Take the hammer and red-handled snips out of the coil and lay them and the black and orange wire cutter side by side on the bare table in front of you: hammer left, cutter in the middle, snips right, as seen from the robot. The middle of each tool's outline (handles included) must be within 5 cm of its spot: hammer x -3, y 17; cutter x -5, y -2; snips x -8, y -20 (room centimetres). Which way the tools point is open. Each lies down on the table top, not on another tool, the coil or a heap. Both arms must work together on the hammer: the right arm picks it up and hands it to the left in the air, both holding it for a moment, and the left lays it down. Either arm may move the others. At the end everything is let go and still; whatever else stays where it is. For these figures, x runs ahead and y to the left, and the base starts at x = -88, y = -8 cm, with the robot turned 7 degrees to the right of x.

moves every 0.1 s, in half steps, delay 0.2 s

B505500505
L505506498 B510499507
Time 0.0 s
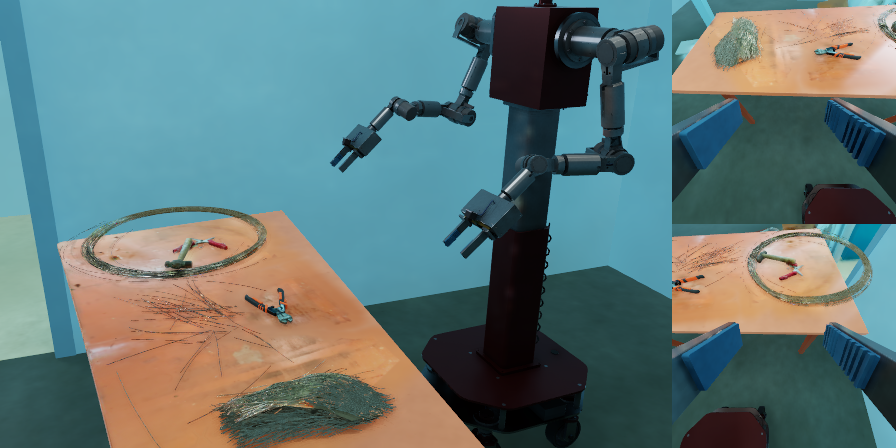C520 R500649798432568473464502593074e608607847 L577657629430565471462500593074e692609670 E500548

L505506498 B515499509
L503504499 B518498510
L503504499 B518498510
L503504499 B518498510
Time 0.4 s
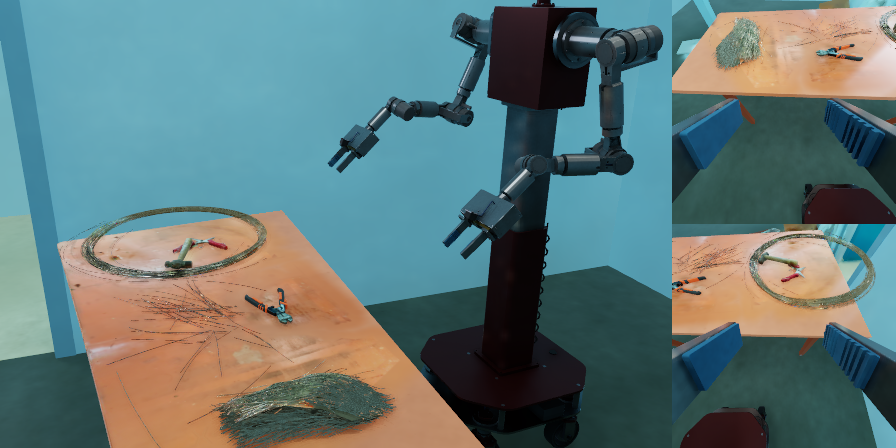C520 R497648795433568472463502593074e605607846 L576657628430565470461500592074e691609670 E500548

B518498510
B518498510
B518497511
B518497511
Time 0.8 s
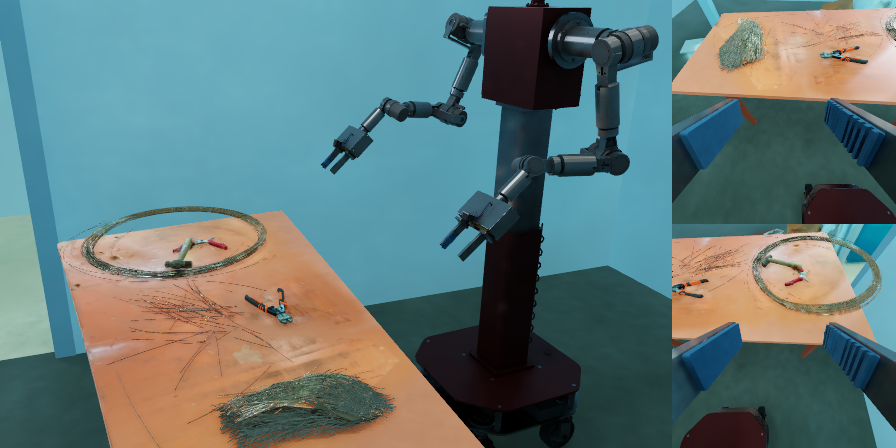C520 R491648790433568471461502592074e598607844 L574657625431565469459500591074e688609669 E500548

B518497510
B518498510
B518498510
B518498510
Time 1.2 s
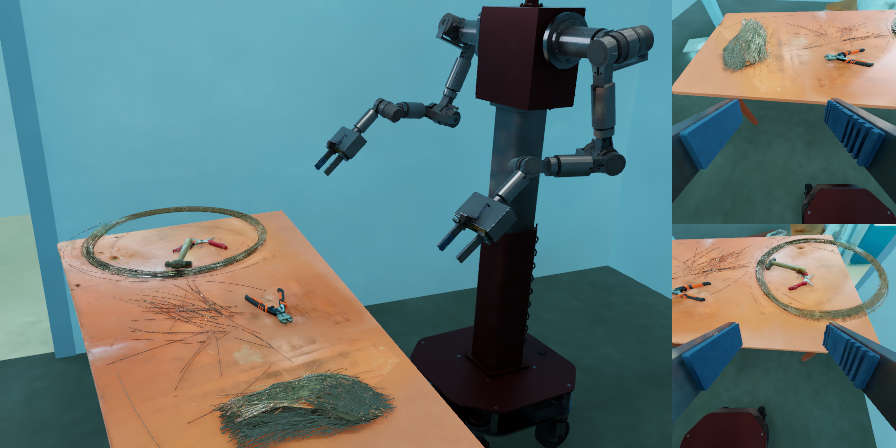C520 R486648785434568469459502591074e591607841 L572657622431565467457500590074e685609668 E500548

B517498511
B517498511
B517497510
B518497510
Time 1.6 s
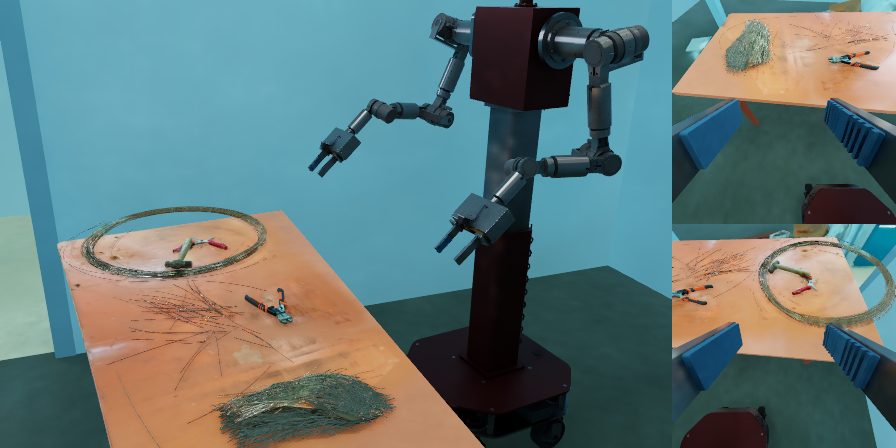C520 R481648780435568468457502590074e585607838 L571657618432565466456500590074e682609668 E500548

B518497510
B518498510
B518498511
B518498511
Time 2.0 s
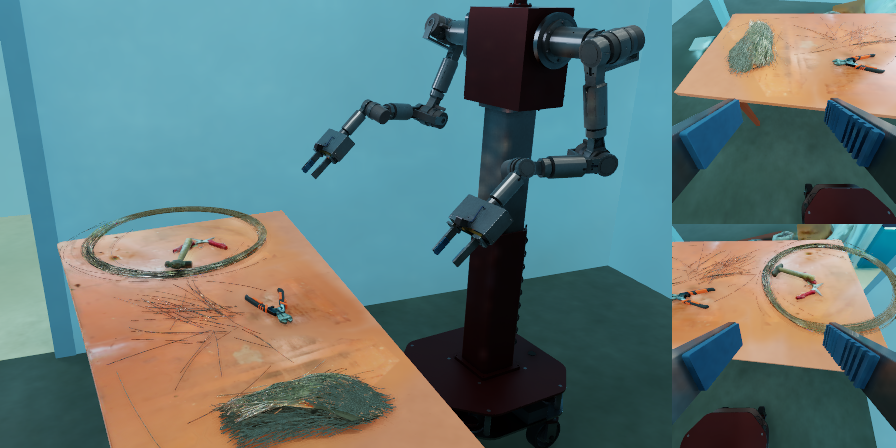C520 R475648775435568467456502590074e579607835 L569657615433565465454500589074e679609667 E500548

B518498510
B518498510
B518498510
B518498510
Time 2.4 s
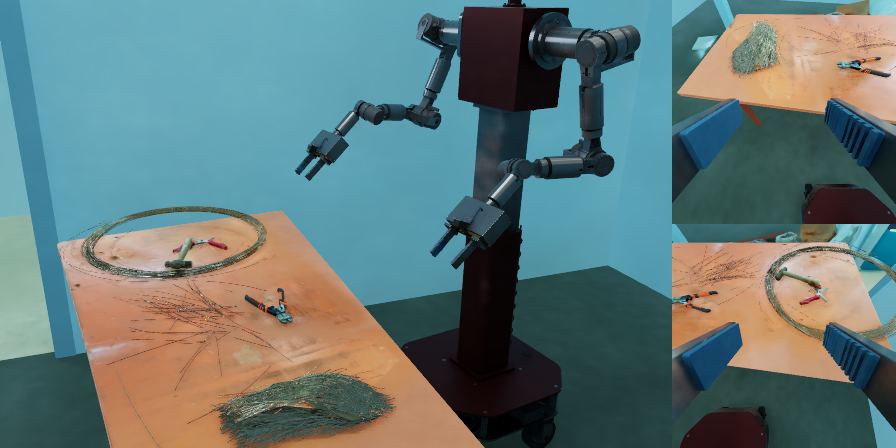C520 R471648771436568465454502589074e573607833 L567657612433565463452500588074e677609666 E500548

B518498510
B518498510
B518498511
B518499511
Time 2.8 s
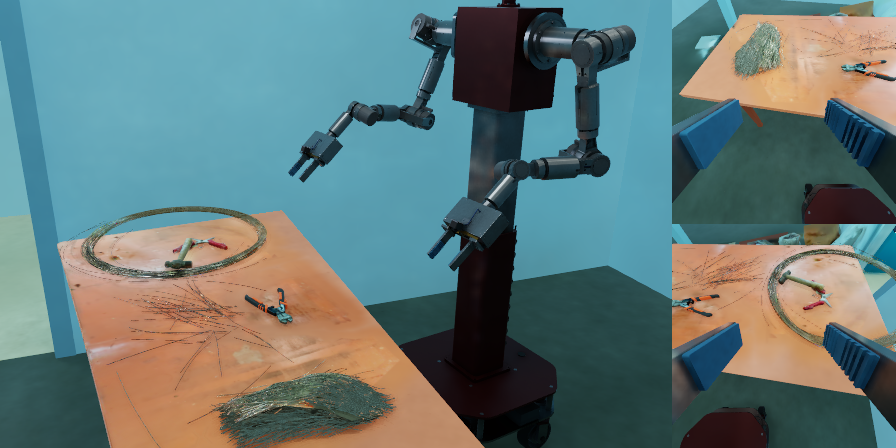C520 R465648765437568464452502588074e566607829 L565657609434565462450500587074e674609665 E500548

B518499511
B518499510
B518499510
B518499510
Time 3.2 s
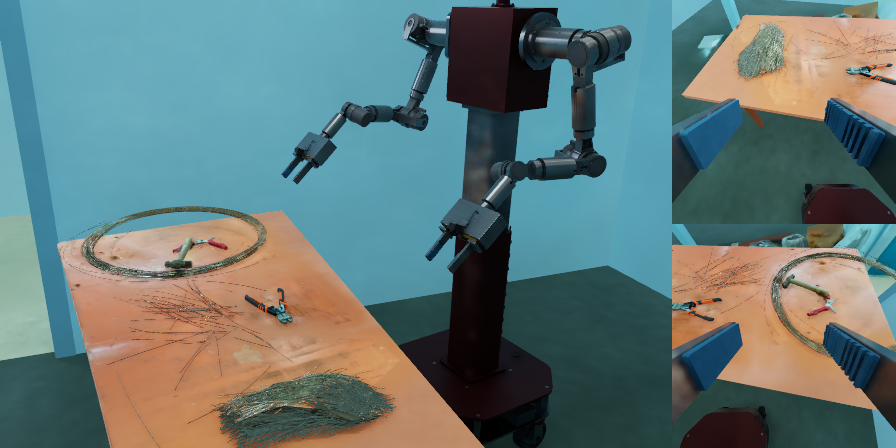C520 R460648760437568462450502587074e559607826 L564657606435565460448500585074e671609664 E500548

B518499510
B518499511
B518499511
B518499511
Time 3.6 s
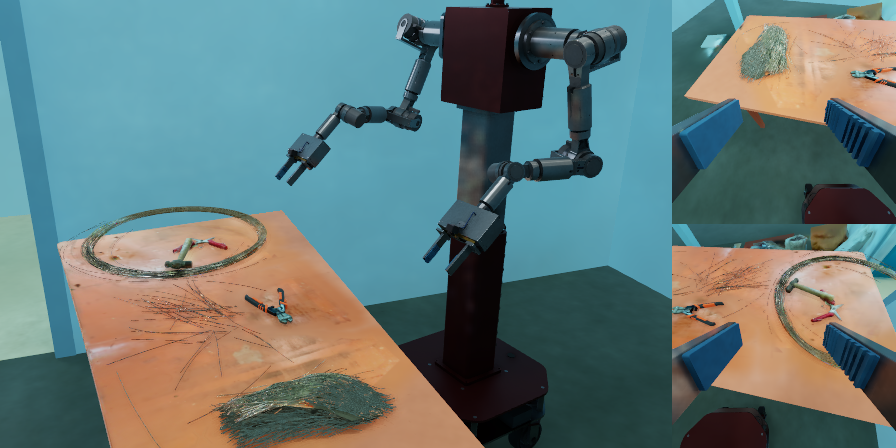C520 R455648754438568461448502585074e553607823 L562657602436565459446500584074e668609663 E500548

B518499510
B518499510
B518499510
B518499510
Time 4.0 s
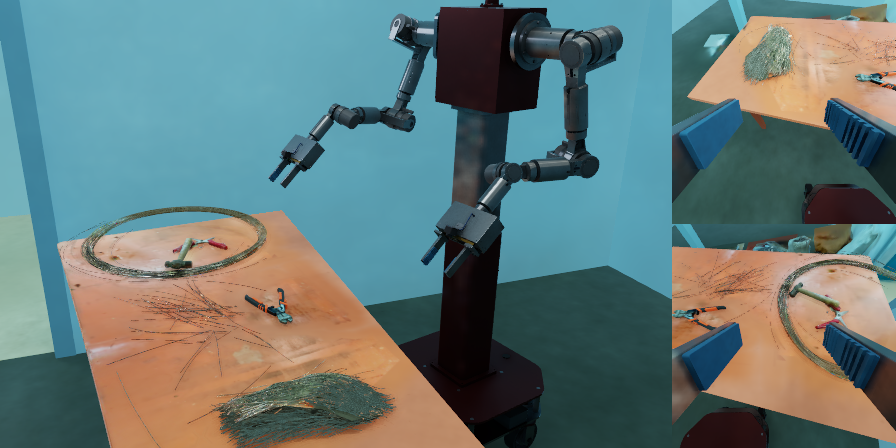C520 R451648748439568460446502584074e547607819 L560657599437565458445500583074e665609662 E500548

B518499510
B518499510
B518499511
B518499511
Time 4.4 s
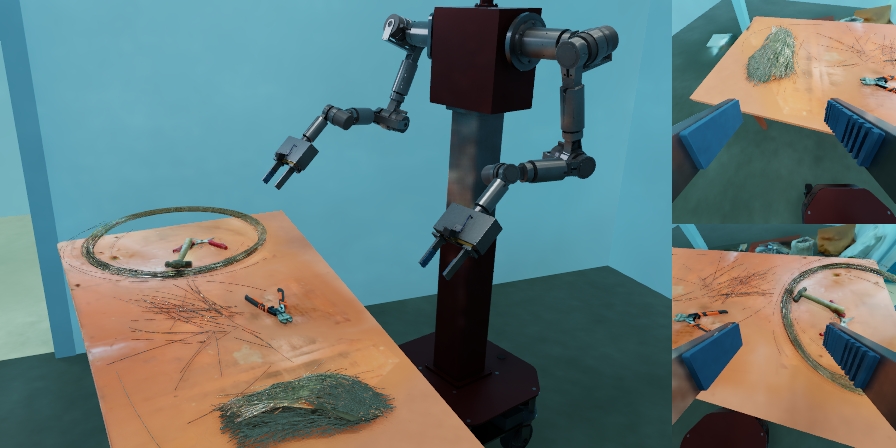C520 R446648743440568459445502583074e541607815 L559657596438565456443500582074e662609661 E500548

B518499511
B518499510
B518499510
B518499510
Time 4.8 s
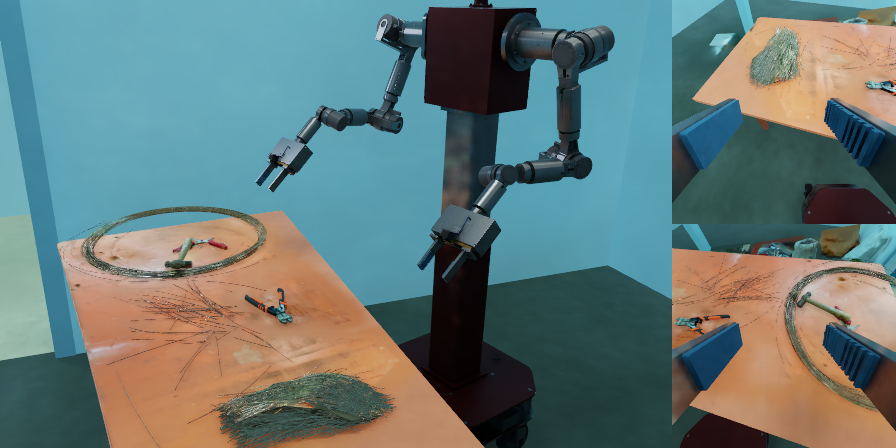C520 R442648738441568457443502582074e536607812 L558657593439565455441500581074e660609660 E500548

B518499510
B518499510
B518499510
B518499511
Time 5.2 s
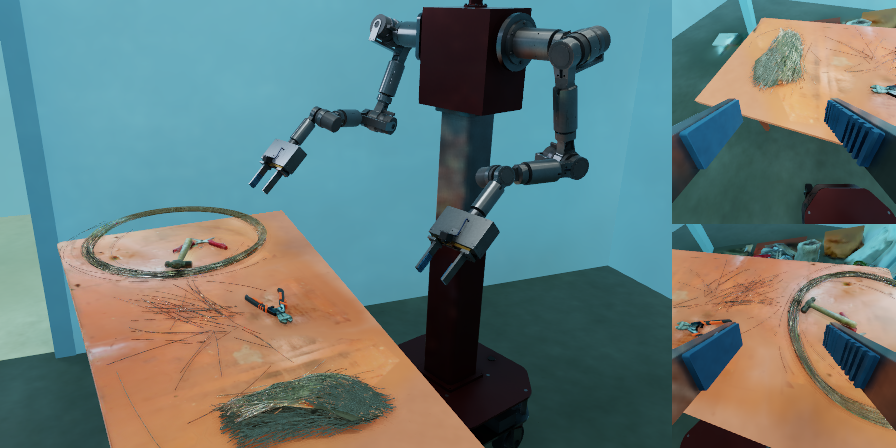C520 R437648731442568456441502581074e529607807 L556657589440565454439500580074e657609658 E500548

B518499511
B518499511
B518499510
B518499510
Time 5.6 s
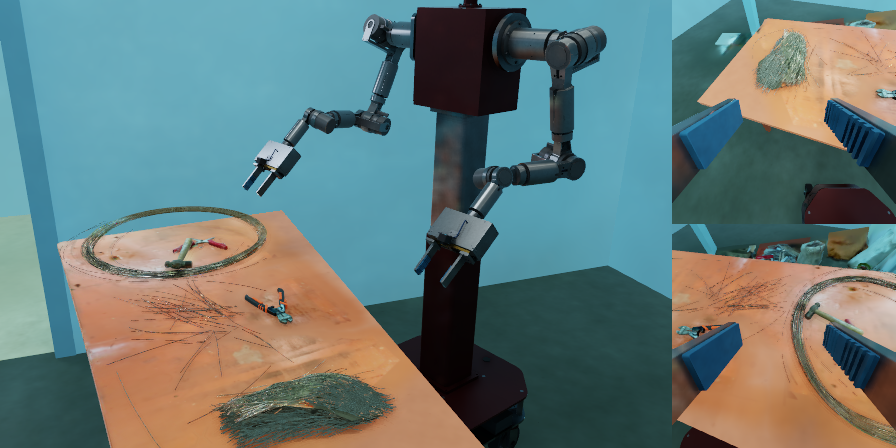C520 R433648725443568455439502579074e523607803 L555657585441565452438500578074e654609657 E500548

B518499510
B518499510
B518499510
B518499510
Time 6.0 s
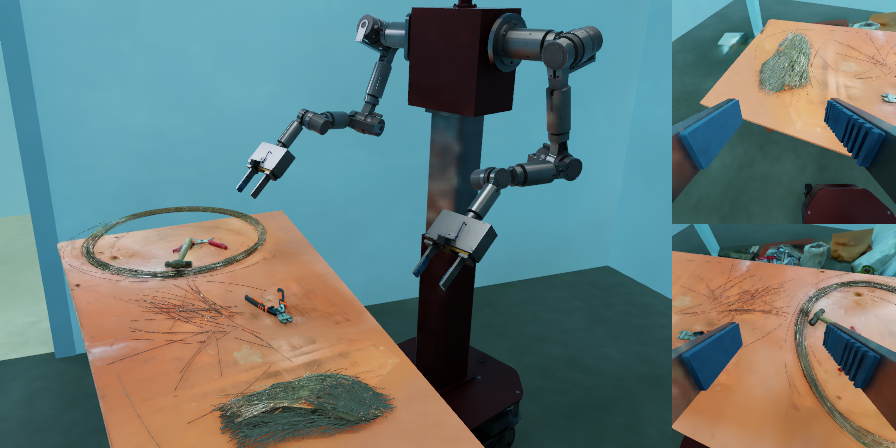C520 R429648719444568454438502578074e518607799 L554657582442565451436500577074e652609656 E500548

B518499511
B518499511
B518499510
B518499510
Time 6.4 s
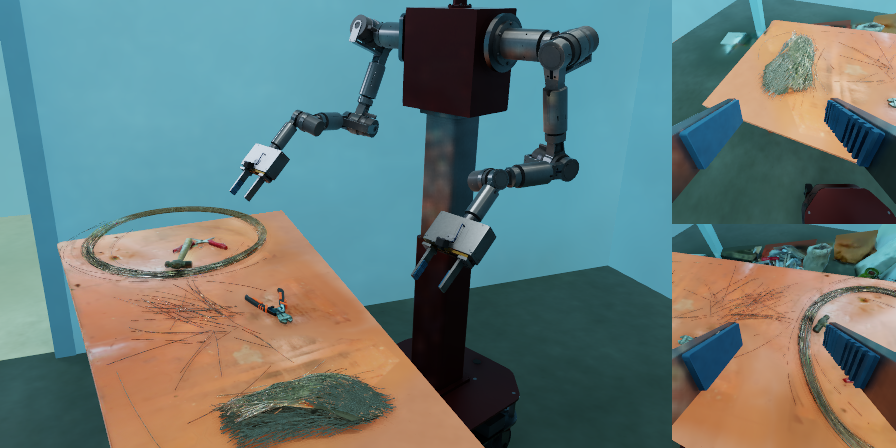C520 R425648713445568452436502577074e512607795 L553657578443565450434500576074e649609654 E500548

B518499510
B518499510
B518499511
B518499510
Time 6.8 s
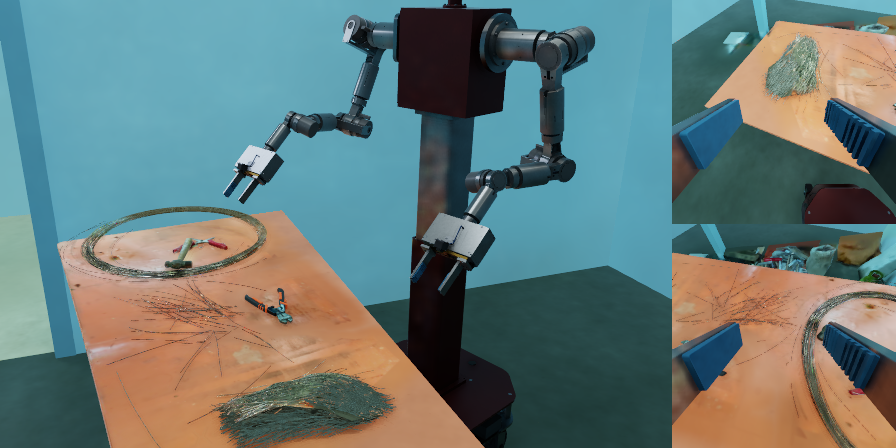C520 R422648706446568451434502576074e506607790 L552657575444565449433500574074e646609653 E500548

B518499511
B518499511
B518499510
B518499510
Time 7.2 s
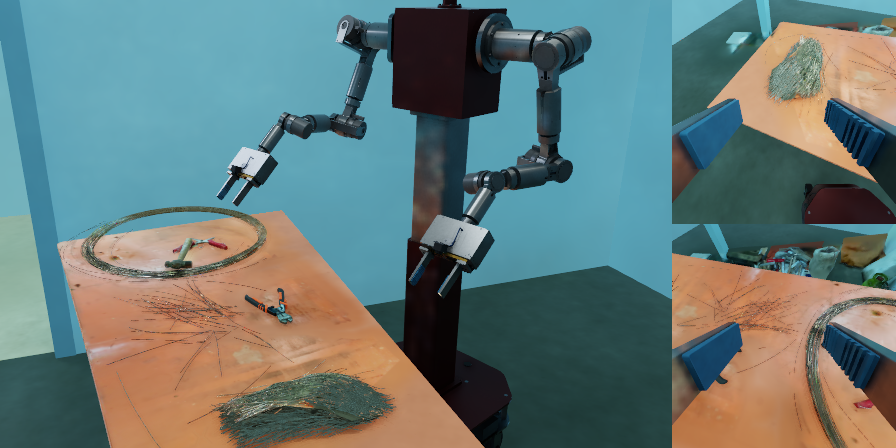C520 R419648701447568450433502574074e502607786 L551657572445565448432500573074e644609651 E500548

B518499510
B519499510
B519499511
B519499511
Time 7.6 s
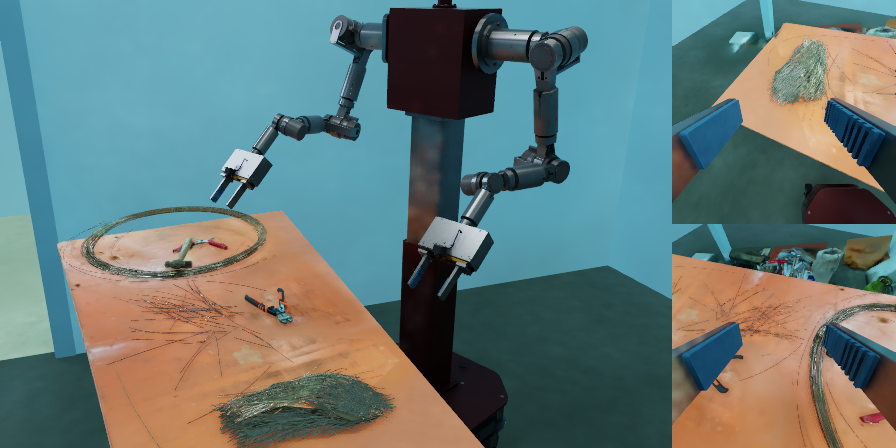C520 R415648694448568449431502573074e496607781 L551657568446565446430500571074e641609649 E500548

B518499510
B518499510
B518499510
B518499510
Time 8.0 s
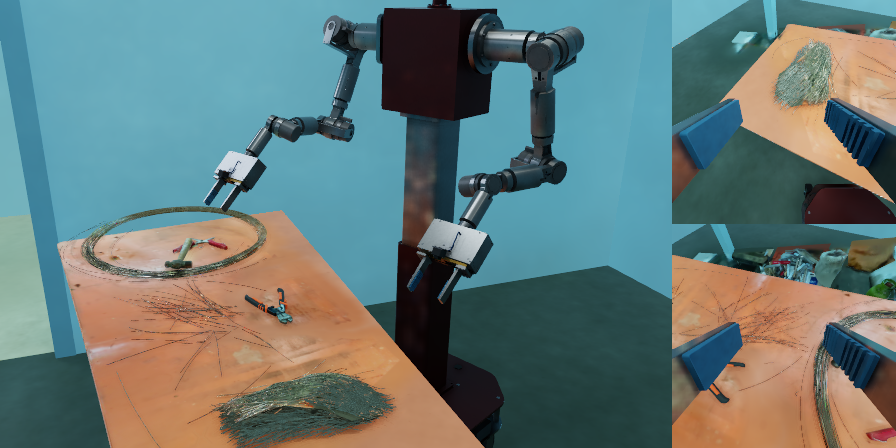C520 R411648687449568448430502571074e490607776 L550657564447565445428500570074e639609647 E500548

B518499510
B518499511
B518499511
B518499511
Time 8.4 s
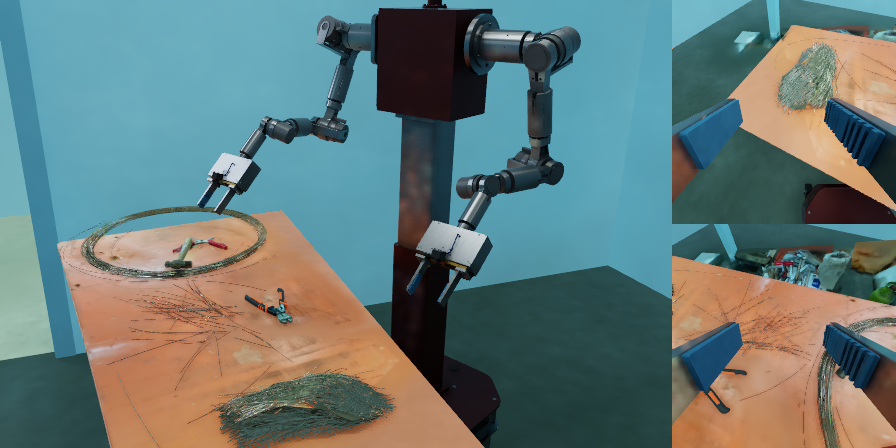C520 R408648681450568447429502570074e486607772 L549657561448565444427500568074e637609646 E500548

B518499510
B518499510
B518499510
B519499510
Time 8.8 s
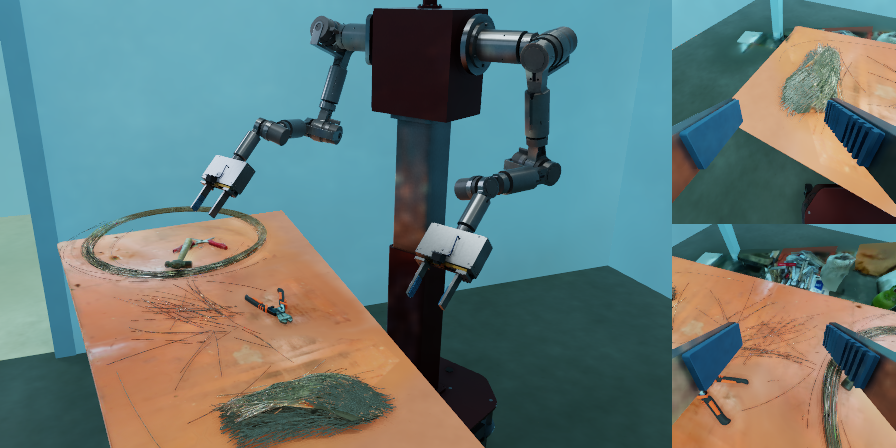C520 R405648674451568446427502568074e480607766 L549657557450565443425500567074e634609644 E500548

B519499511
B519499510
B518499510
B518498510
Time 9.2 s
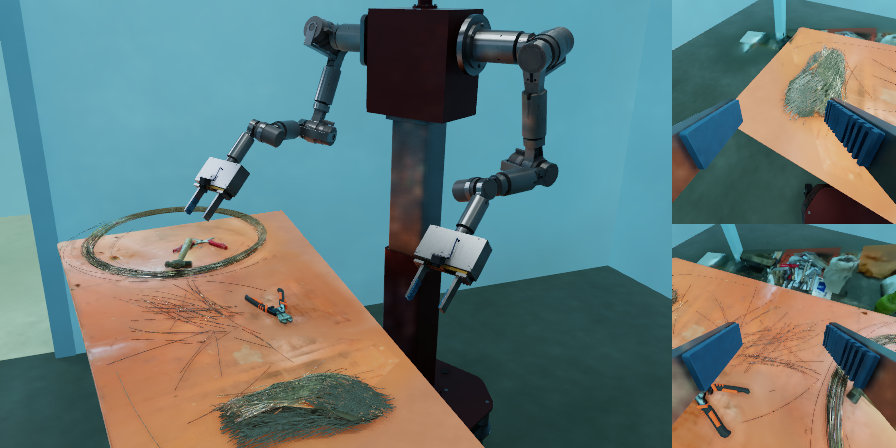C520 R402648667452568445425502567074e476607761 L548657553451565442424500565074e632609642 E500548

B518498511
B518498511
B518499511
B518499510
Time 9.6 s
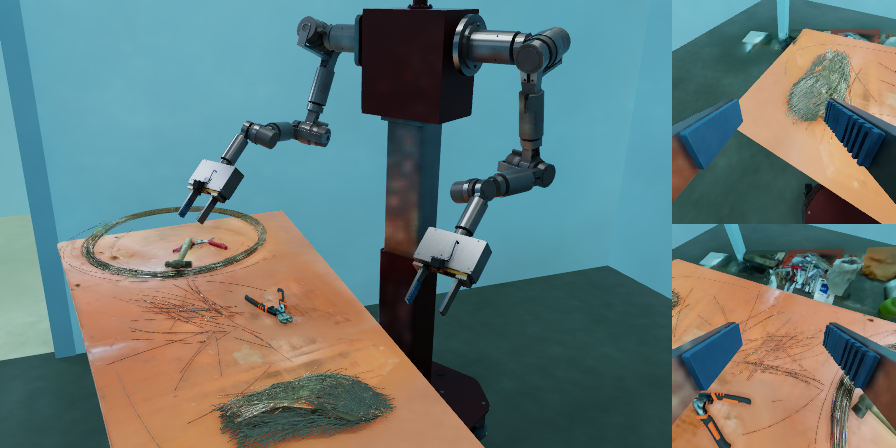C520 R399648660454568444424502565074e471607756 L548657549452565441423500563074e629609640 E500548

B518499510
B518499510
B518499510
B518499510
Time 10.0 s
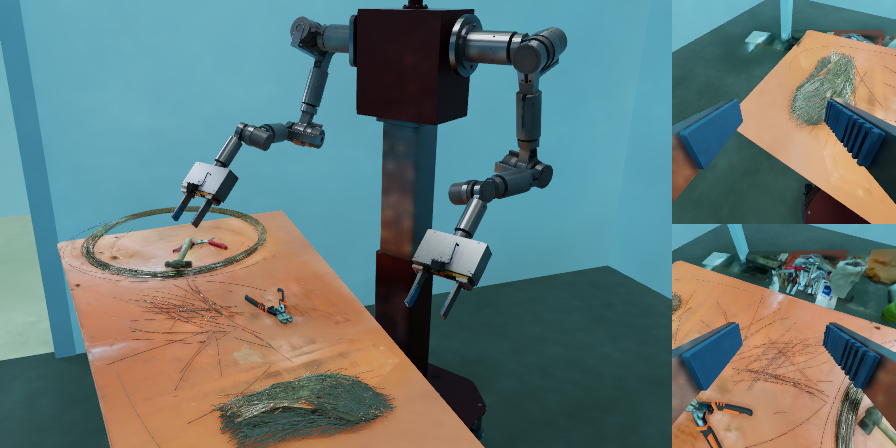C520 R397648653455568443423502563074e466607750 L548657546453565440421500562074e627609638 E500548

B518499510
B519499510
B519499511
B519499511
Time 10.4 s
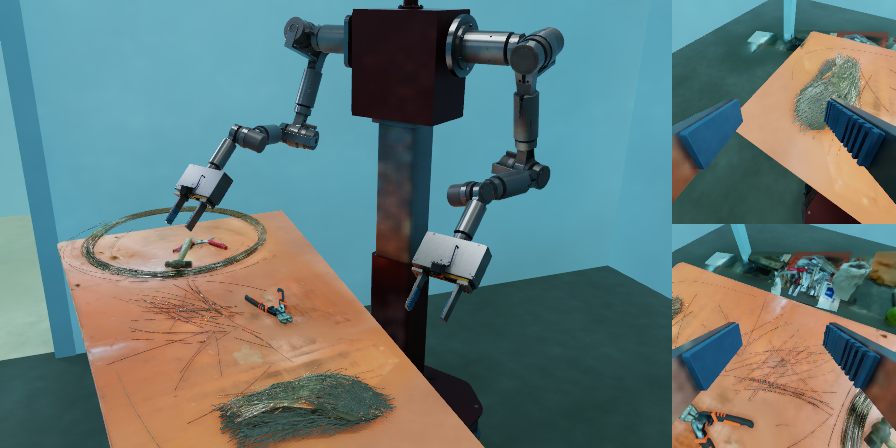C520 R394648646456568442421502562074e462607745 L547657542455565439420500560074e625609636 E500548

B518498511
B518498511
B518498510
B518499510
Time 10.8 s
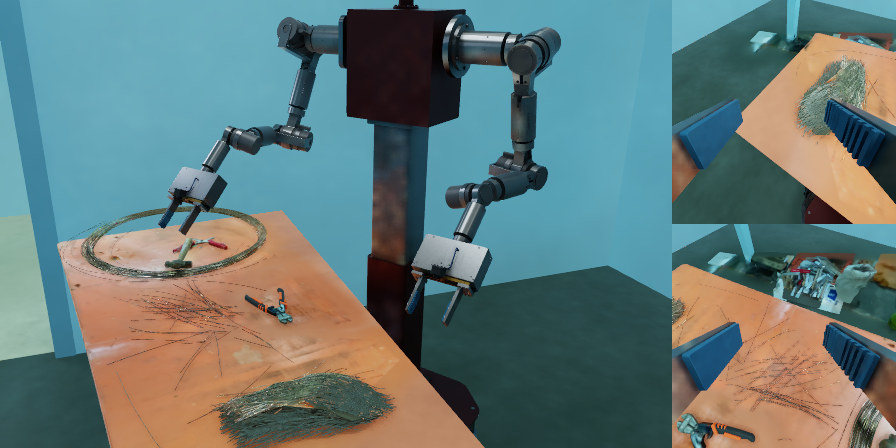C520 R392648639457568441420502560074e457607739 L547657538456565438419500558074e623609634 E500548

B513500507
B508500504
hold
hold
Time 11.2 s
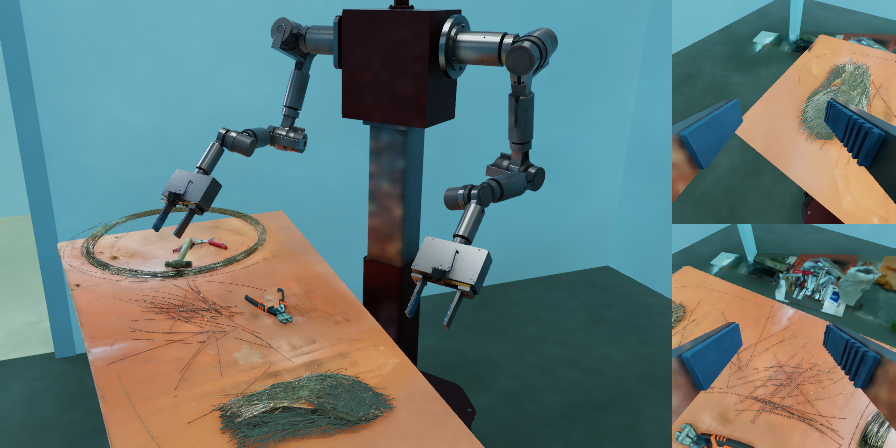C520 R390648633458568440419502559074e453607734 L547657535457565437418500557074e621609632 E500548

hold
E337544
E337544
E383516
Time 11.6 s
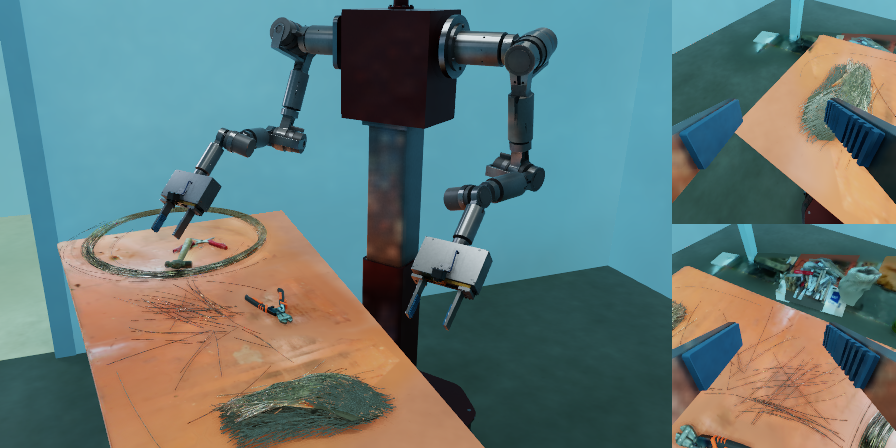C520 R390648632458568440419502558074e453607734 L547657534457565437418500557074e621609632 E496550

E453501
E491500
hold
hold
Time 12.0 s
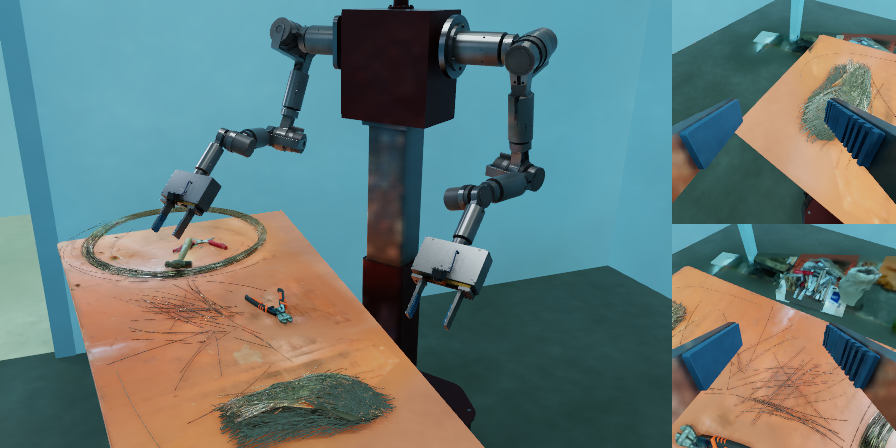C520 R390648632458568440419502558074e453607734 L547657534457565437418500557074e621609632 E468557

R488510513502506496500e497500503
R455538551503520486500e488498508
R419570603506540474500e480498518
R393594655508560464500e470496525
R385608699507576457500e463492532
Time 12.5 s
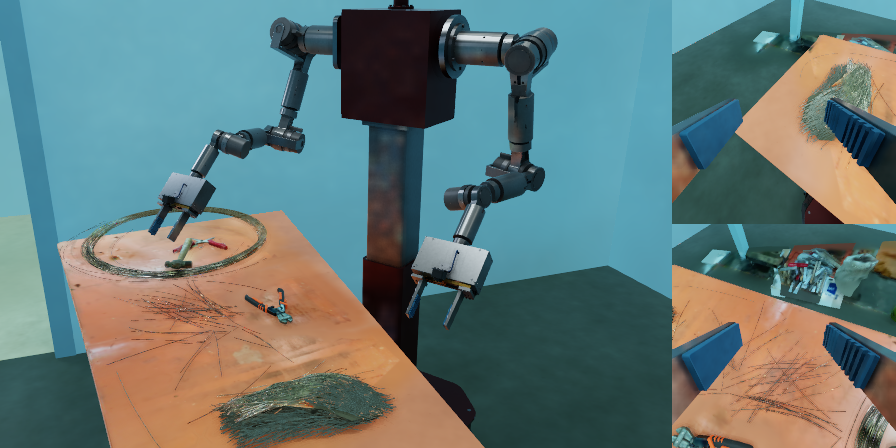C520 R383654640457573446426506567074e451606735 L547657534457565437418500557074e621609632 E467557

R398610731503590451500e457490536
R426604746496600446500e455486540
R457592746490608446500e455484542
R494578725484614446500e456482543
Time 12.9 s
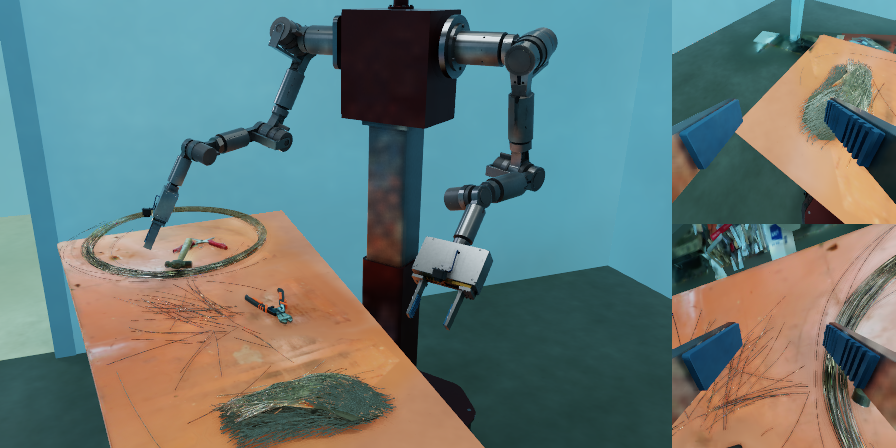C520 R362678685462589475484521597074e443604741 L547657534457565437417500556074e621609632 E467557

R522562687478612448500e459480541
R541546642475606451500e462478539
R549530592473596454500e467478534
R546516551473582461500e473480530
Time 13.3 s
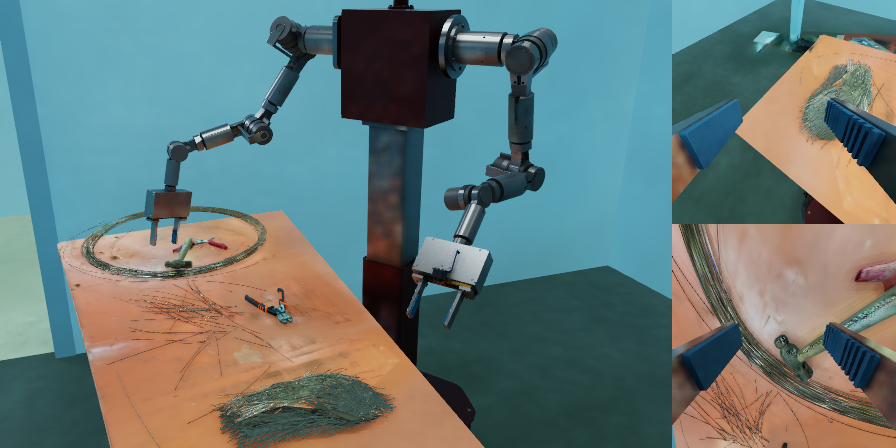C520 R361693726483597485561522576074e435601749 L547657534457565437417500556074e621609632 E467557

R538506524474566468500e479484524
R527500507479548476500e484488517
R513496499488528487500e494494510
R504498500496510494500e496496505
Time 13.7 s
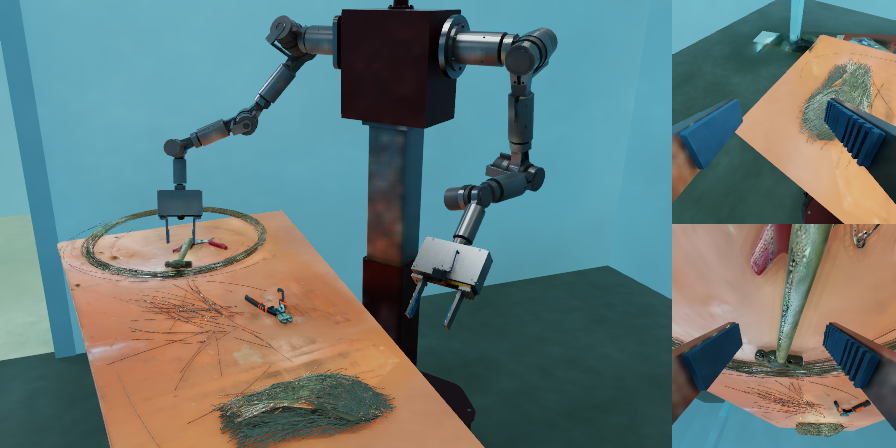C520 R372698740500595469599505516074e429597756 L547657534457565437418500557074e621609632 E467557

hold
hold
hold
hold
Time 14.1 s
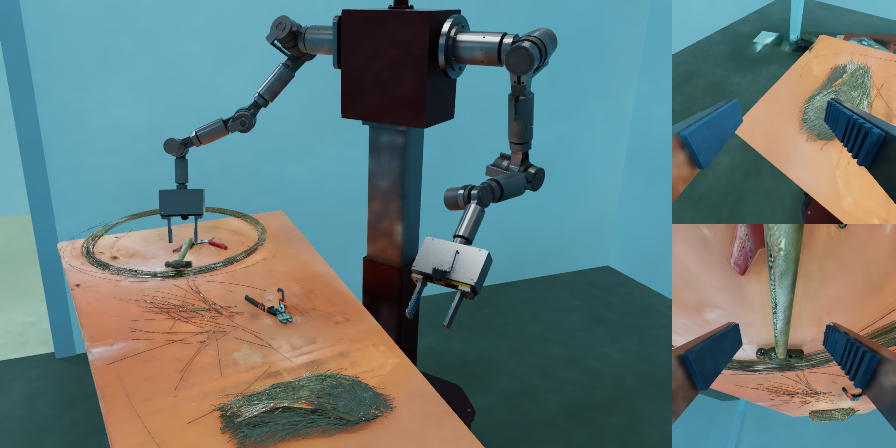C520 R374697740502594466600500507074e428596757 L547657534457565437418500557074e621609632 E467557

R499510502499502502485
R497518501499506502485
R498520499500506500485
R497520501500504500489
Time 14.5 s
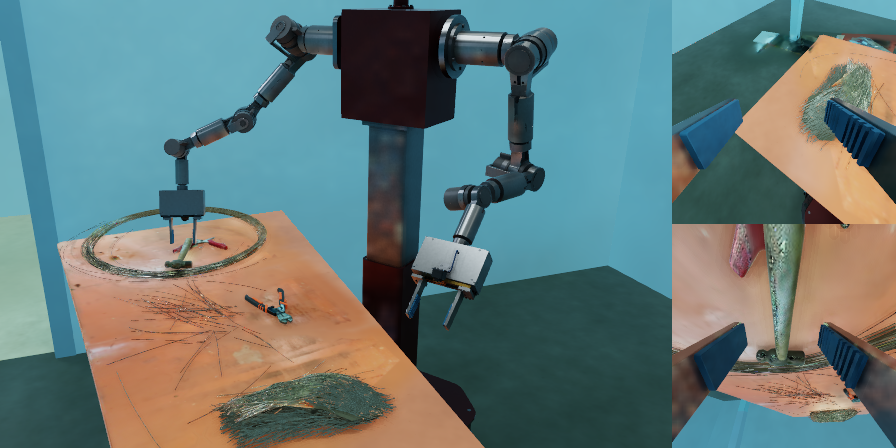C520 R374699740501594465600501506063e427595757 L547657534457565437418500557074e621609632 E467557

R497520501
R500518500
R498516499
R498516499
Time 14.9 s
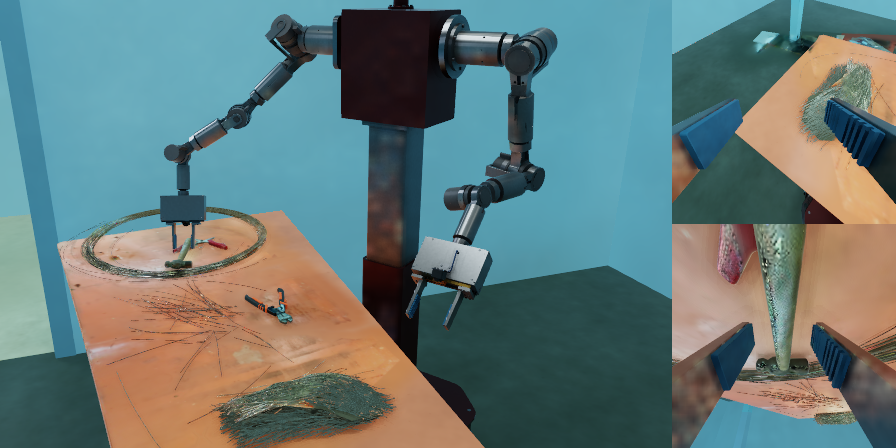C520 R374703740500594465600501503051e423593757 L547657534457565437418500557074e621609632 E467557

R494516500
R496518498e509532499
R500514500500500500460e513530499
R504506502500500500460
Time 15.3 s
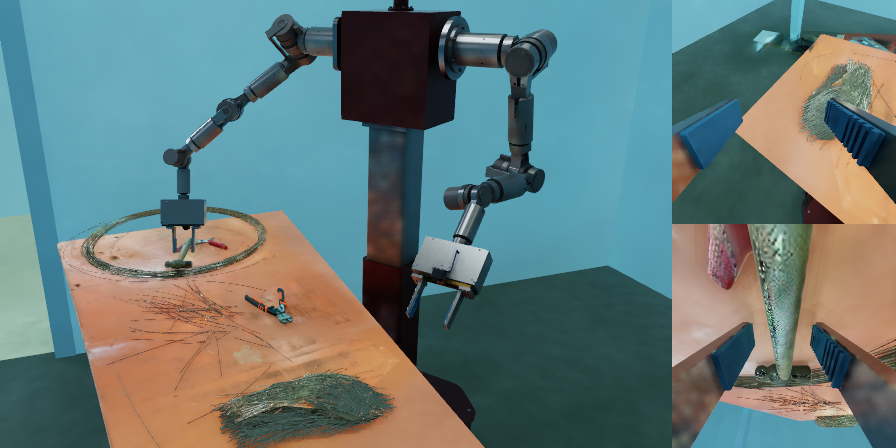C520 R373706740500594465600501503051e418590757 L547657535457565437417500556074e621611632 E467557

R503502499500500500472 L500494500
R500502500500500500479 L500494500
R500502500500500500479e491494501 L500496500
R500500500500500500479
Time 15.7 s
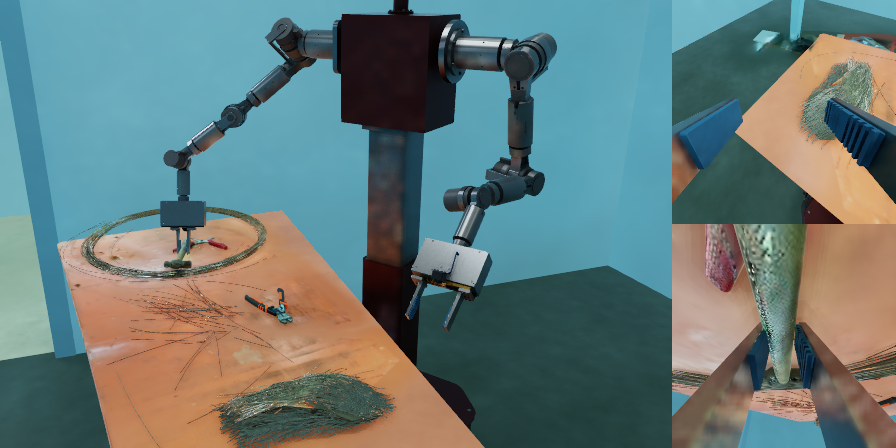C520 R373707740500594465600501503022e420593757 L547658535457565437417500556074e621612632 E467557

R501490503
R500478500
R503474497
R506476496
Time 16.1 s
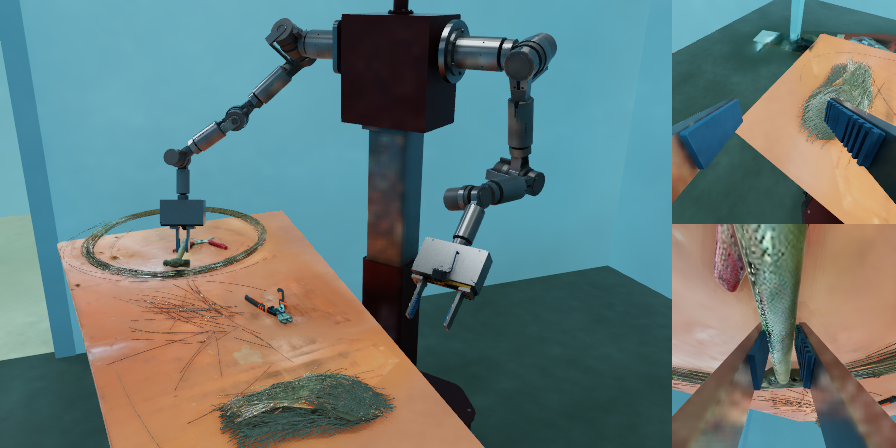C520 R372705740499594465600502502022e423595757 L547658535457565437417500556074e621612632 E467557

R502474494
R505476493e519514497
R503474493e515512495
R503476493
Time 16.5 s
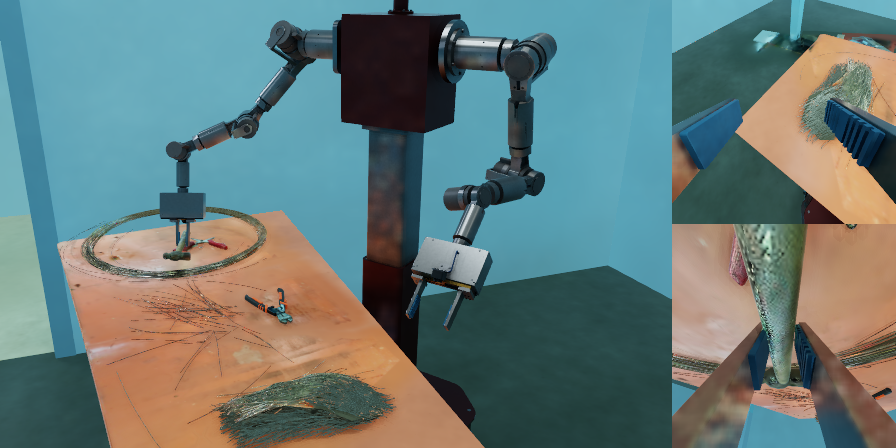C520 R373700741500594466600501502022e429600759 L547658535457565437417500556074e621612632 E467557

R502474490
R503474488
R503474488
R503476488
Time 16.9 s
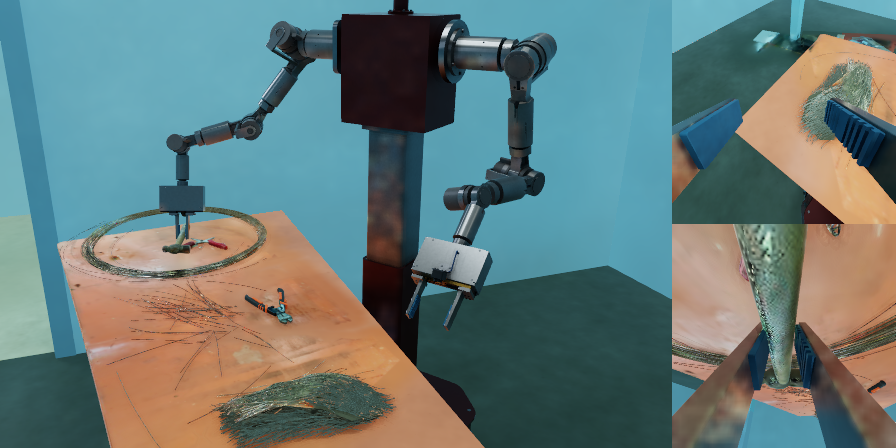C520 R373694741499594466600501502022e432601759 L547658535457565437417500556074e621612632 E467557

R503486488
R503498488
R503502486
R502500486
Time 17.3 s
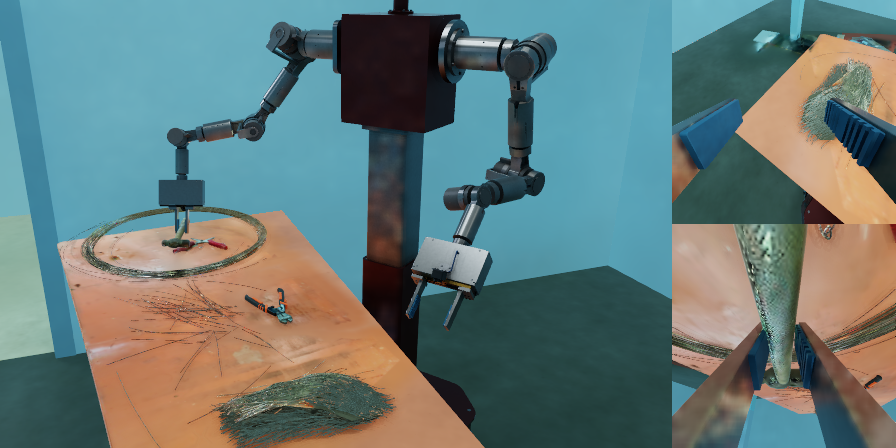C520 R373690741499594466600501502022e434602760 L547658535457565437417500556074e621612632 E467557

R502500486
R502500486
R501500492
R500502496
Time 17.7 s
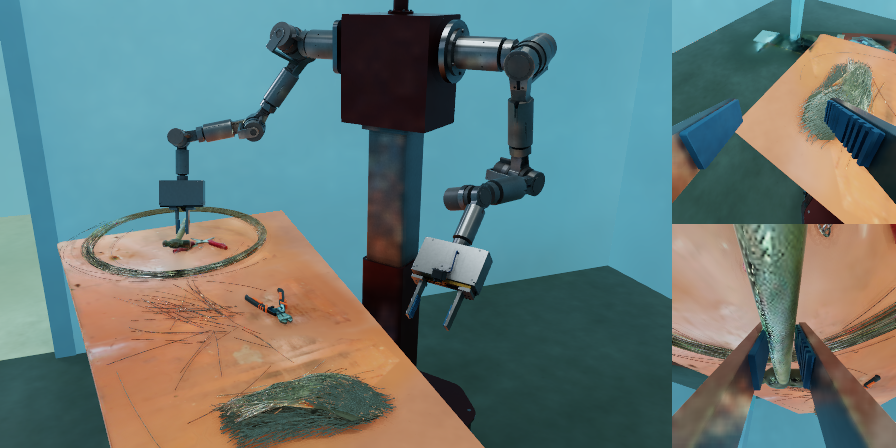C520 R373690741500594466600501502022e434602760 L547658535457565437417500556074e621612632 E467557

hold
hold
hold
hold
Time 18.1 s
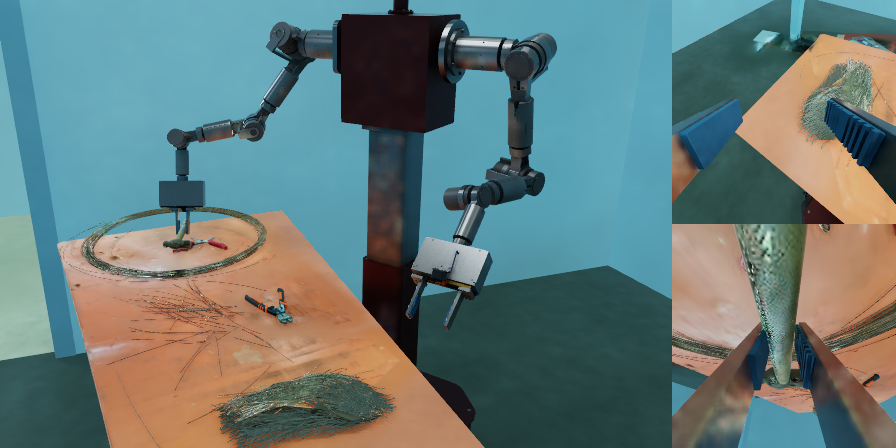C520 R374690740500594465600500503022e434602760 L547658535457565437417500556074e621612631 E467557

L491504507503504499500e496502498
L463514528506512496500e484502491
L426526554510524491500e469502485
L395530582516538487500e453500476
L375526609517550485500e442496472
L366518635516562483500e435492469
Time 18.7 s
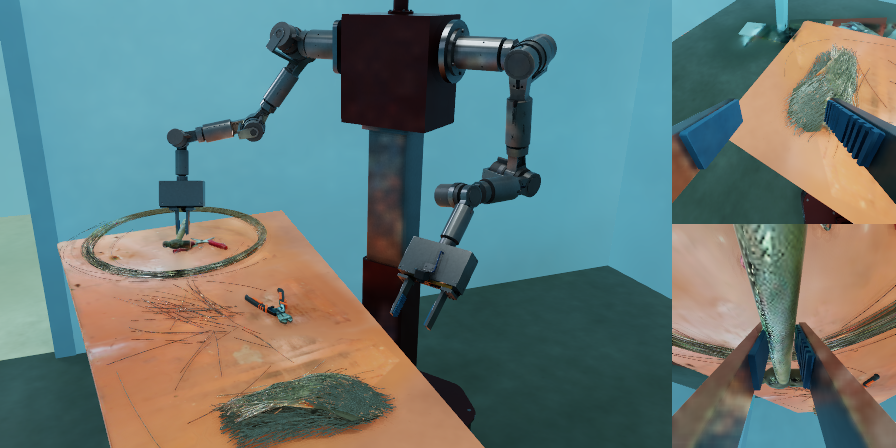C520 R374690740501594465600501503022e434602760 L536661543453571448426501568074e616612629 E467557

L367506655515572480500e428488466
L380494669510580480500e425482467
L402482669505584483500e425478467
L431476662501586481500e429474468
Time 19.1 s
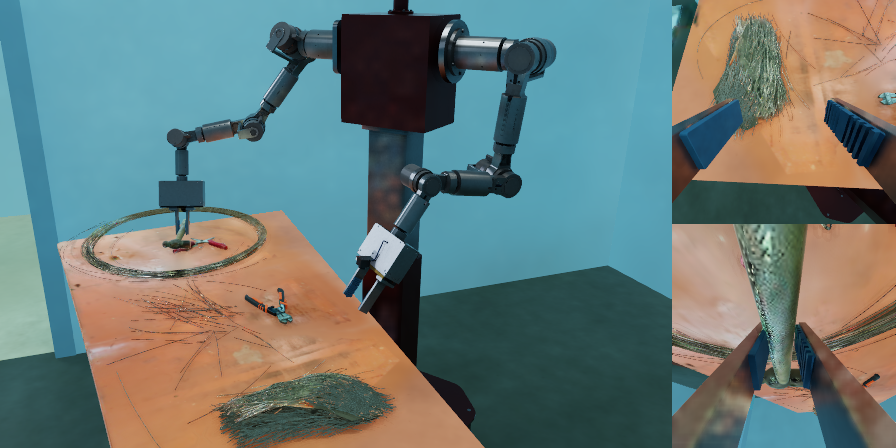C520 R374690740500594465600501503022e434602760 L509664574447583482469500595074e602610622 E467557

L458472643497582481500e433470473
L479472619495574485500e442472478
L496476594495562487500e453474483
L503482562495546491500e468480489
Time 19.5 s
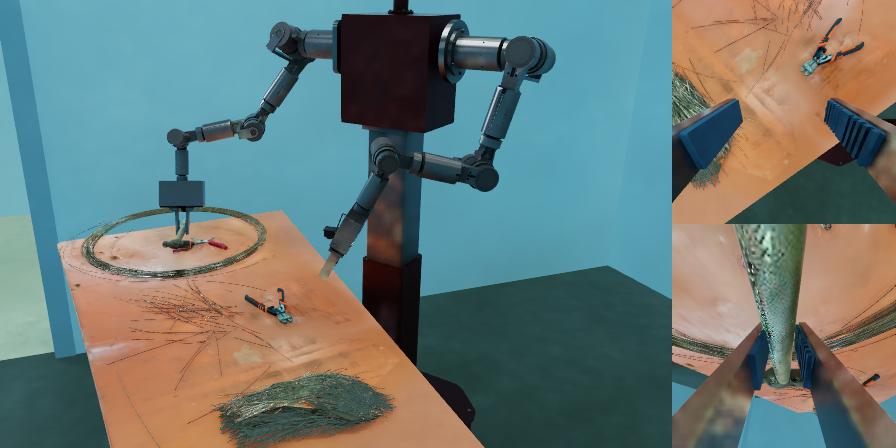C520 R374690740500594465600501503022e434602760 L496660604456589510525501597074e588605617 E467557

L503490534498528495500e482488492
L502498512499508497500e493496497
hold
hold
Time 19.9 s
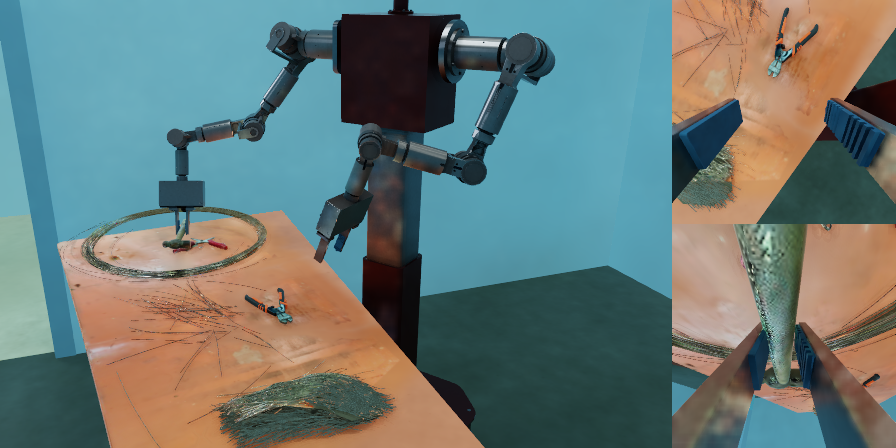C520 R374690740500594465600501503022e434602760 L496656618468592521557501582074e581600614 E467557

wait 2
R502500494e501502498
R508504482501498498490e503504493
R513508462502494496490e502506486
R522510442502490496490e503508477
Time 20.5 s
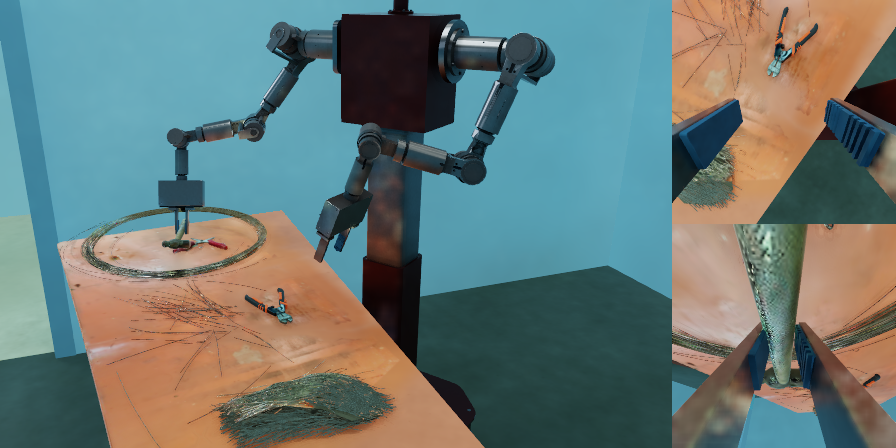C520 R373690739500594466600501503022e434602759 L496656619469593521558501582074e580600614 E467557

R530510422502486494490e507510473
R537510405502484494490e507510466
R546508389502482496490e510512459
R557506376502480494490e512512455
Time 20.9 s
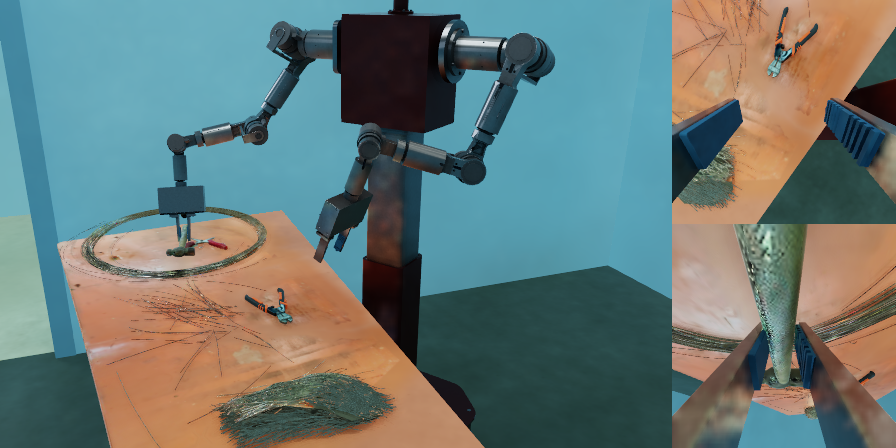C520 R379692726506594468599497511022e435603755 L496656619469593521558501582074e580600614 E467557

R571504365502476494490e512510451
R581498356502474496490e516510446
R596492349499472497490e519508443
R607486349499470497490e520506441
